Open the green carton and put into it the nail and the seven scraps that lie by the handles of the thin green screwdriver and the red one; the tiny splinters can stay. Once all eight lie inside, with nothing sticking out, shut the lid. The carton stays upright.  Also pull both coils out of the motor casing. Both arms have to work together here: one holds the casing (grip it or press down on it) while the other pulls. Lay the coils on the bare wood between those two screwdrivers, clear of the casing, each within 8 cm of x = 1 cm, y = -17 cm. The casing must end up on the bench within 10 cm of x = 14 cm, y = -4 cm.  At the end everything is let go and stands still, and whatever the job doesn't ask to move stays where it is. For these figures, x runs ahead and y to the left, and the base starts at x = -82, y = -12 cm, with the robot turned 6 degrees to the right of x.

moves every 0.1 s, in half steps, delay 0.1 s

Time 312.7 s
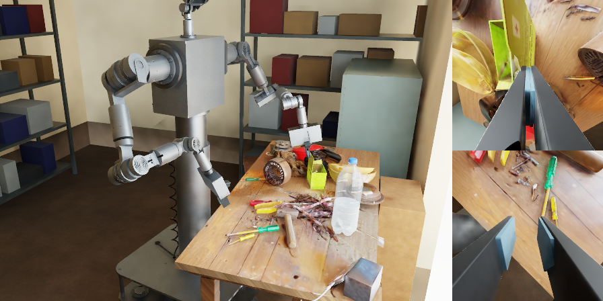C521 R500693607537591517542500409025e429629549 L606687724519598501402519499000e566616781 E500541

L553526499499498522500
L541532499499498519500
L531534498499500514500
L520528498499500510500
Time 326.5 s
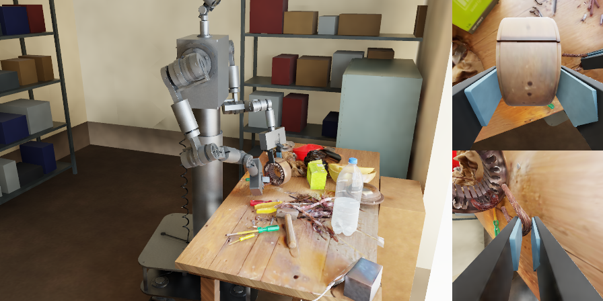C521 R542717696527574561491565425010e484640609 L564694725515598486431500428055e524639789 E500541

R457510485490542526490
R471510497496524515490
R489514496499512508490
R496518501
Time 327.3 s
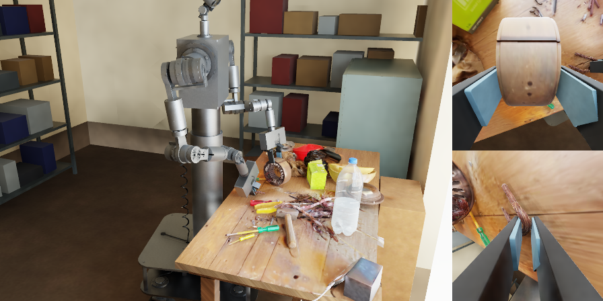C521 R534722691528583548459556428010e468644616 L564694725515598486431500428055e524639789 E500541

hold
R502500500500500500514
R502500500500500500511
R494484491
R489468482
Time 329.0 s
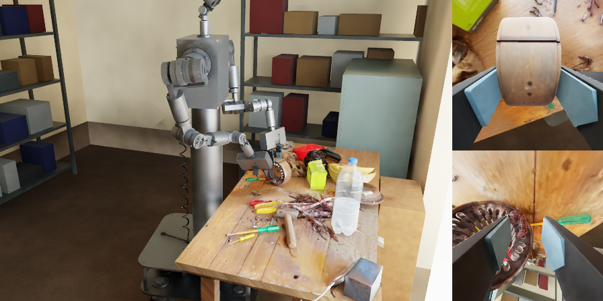C521 R548709719540580545411521541036e470639647 L564694725515598486431500428055e524639789 E500541

R509512507
R502504498
hold
hold
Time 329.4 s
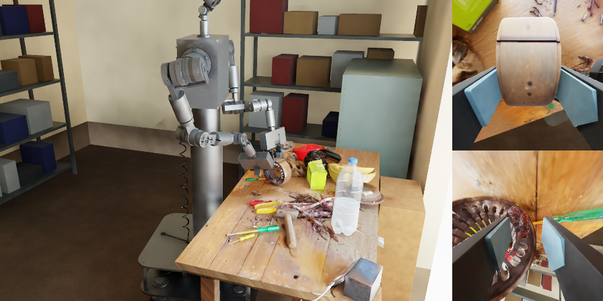C521 R550711721540580544412520543036e475638647 L564694725515598486431500428055e524639789 E500541

R505508503
R509512507
R511512506
R509510507
R507510505
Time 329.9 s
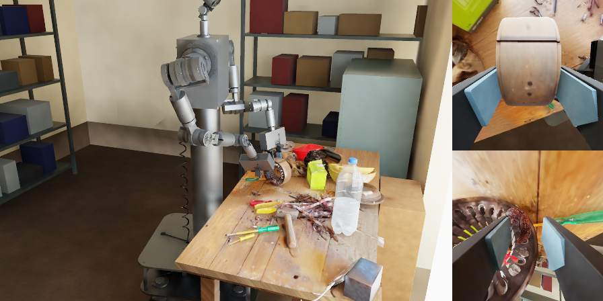C521 R551713722540580544412520543036e478637647 L564694725515598486431500428055e524639789 E500541

R507510505e525498492
R504506501e517498491
hold
hold
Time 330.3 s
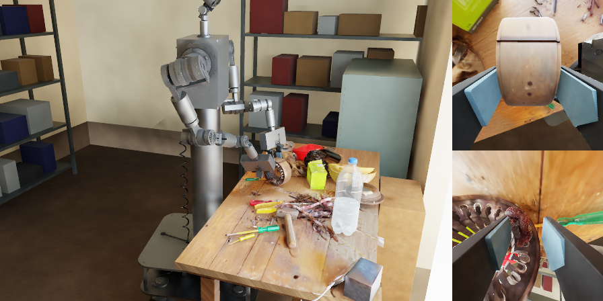C521 R552714723540580545412520544036e482636647 L564694725515598486431500428055e524639789 E500541

hold
R502504500
R504506501
R504506501500500500463
R502502502502500500463e520500486
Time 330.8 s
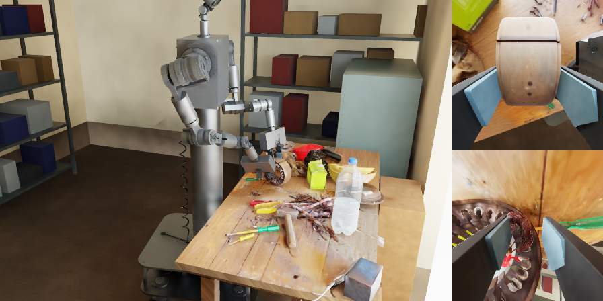C521 R553715723540580544412520543028e483636647 L564694725515598486431500428055e524639789 E500541

R500500502500500500479e518500485
R502502498498500500485
R500500500500500500485
R500500500502500500485
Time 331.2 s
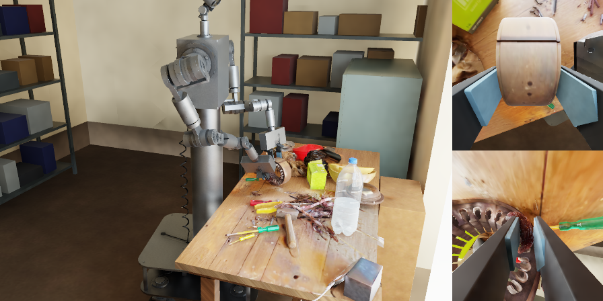C521 R553716723540580544412520543015e485636645 L564694725515598486431500428055e524639789 E500541

hold
hold
hold
R495500497
R490500491
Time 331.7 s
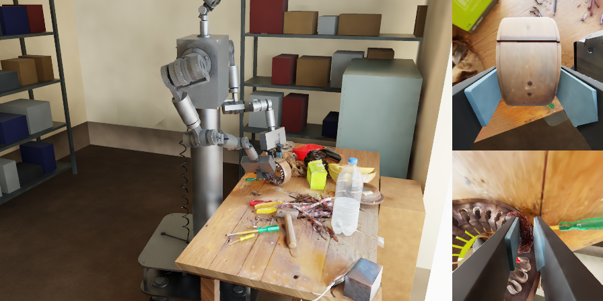C521 R553716723540580545412520543015e485636645 L564694725515598486431500428055e524639789 E500541

R488500490
R488500488
R482500479e500512462
R475500472e496514452
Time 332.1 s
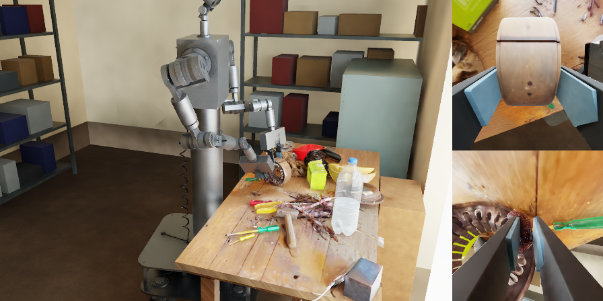C521 R550715721540580545412519544014e482638641 L564694725515598486431500428055e524639789 E500541

R475502470
R475502474
R485502486
R497502496
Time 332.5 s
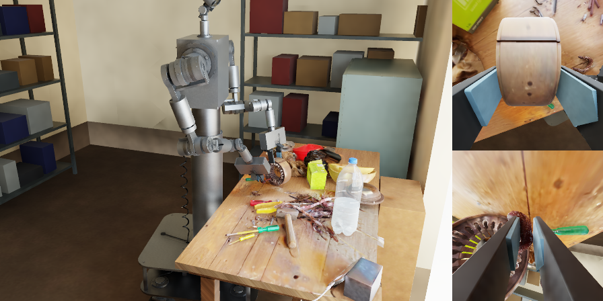C521 R545715716540580545412520543014e480641633 L564694725515598486431500428055e524639789 E500541

hold
hold
R482500487
R465498475
R451502462496494499490
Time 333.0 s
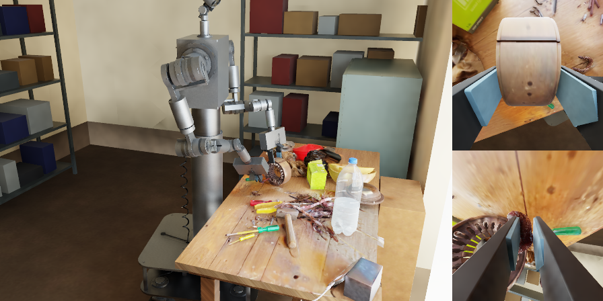C521 R542714714540580545412520543014e478641630 L564694725515598486431500428055e524639789 E500541

R439506453493490497490
R451508464484464487490
R465510475474436478490
R476508476471432474490
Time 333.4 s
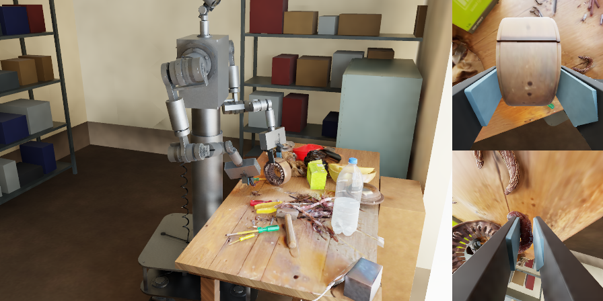C521 R532715706536581546407529521014e474643620 L564694725515598486431500428055e524639789 E500541

R475510474469432475490
R476510476470432477490
R478508477472434476490e539486479
R487510484481452481490e518494489
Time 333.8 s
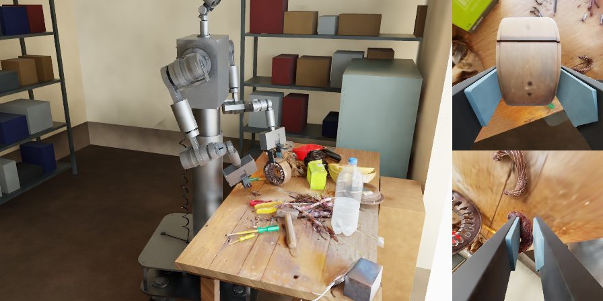C521 R526717701528585544418545464014e486639611 L564694725515598486431500428055e524639789 E500541

R490512491488472490490
R495516495493486495490
R500518498
R500510498
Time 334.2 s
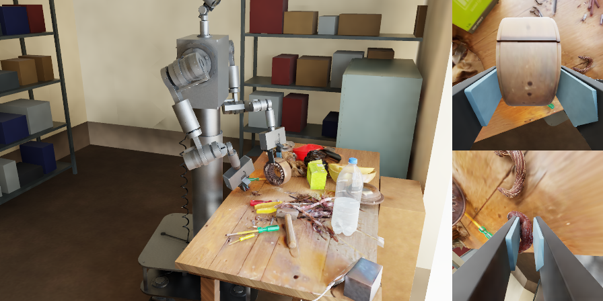C521 R524720699525587542430546446014e489638610 L564694725515598486431500428055e524639789 E500541

hold
hold
hold
R500500500500500500514 L500502500500500500520
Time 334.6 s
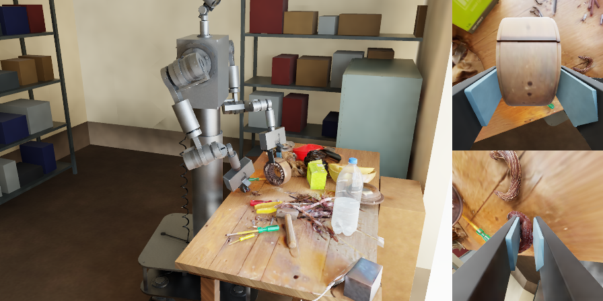C521 R524721698525587541430546445014e489638610 L564694725515598486431500428055e524639789 E500541

R500500500500500500511 L500502500500500500520
R494482491 L498484502500500500514
R489462482 L497470505
R488444478500500500506 L495460505
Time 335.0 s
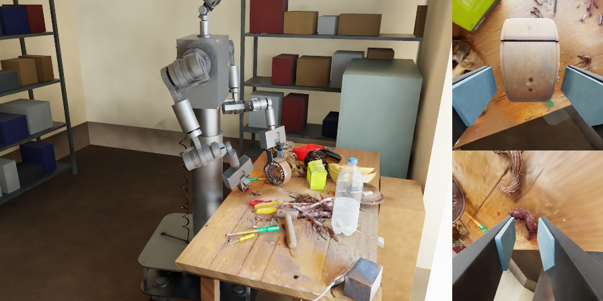C521 R522718698525587542430546445026e489638608 L564692726515598486431501428074e524639789 E500541

R488430480502500500507 L493452507e491500485
R488418480502500500520 L493450505e493500483
R488410480500500500518e492498477 L490452504
R492426487500500500506e488502490 L495460505
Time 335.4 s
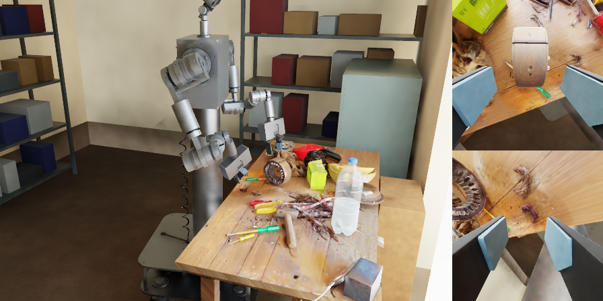C521 R520701694525587542430547445046e489637601 L562681727515598486431501428074e523639786 E500541

R492448491 L496466503
R497474494 L498484500
R500494500
hold
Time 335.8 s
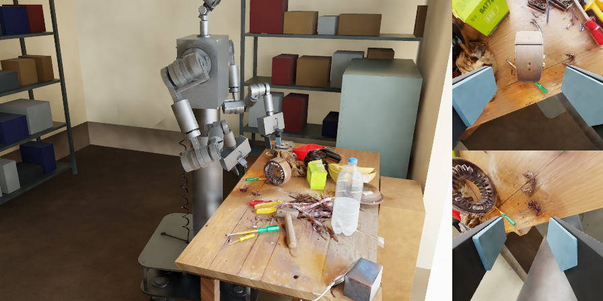C521 R519692692525587542430547446049e488637600 L561675728516598486431500428074e524638785 E500541

hold
hold
hold
hold
